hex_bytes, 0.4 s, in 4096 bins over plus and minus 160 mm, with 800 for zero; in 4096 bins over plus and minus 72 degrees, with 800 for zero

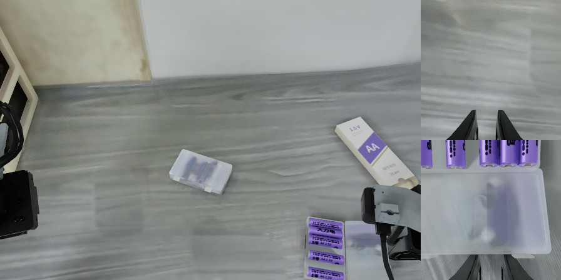R 254 525 211, -33 94 6, 19 1 98, 19. L -257 429 223, -9 91 41, 97 -1 22, 17. Camera 551, -2 79 62, 100 2 0

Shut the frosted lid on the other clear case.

95280272A7FD72B7FFD24800800800800800800D10
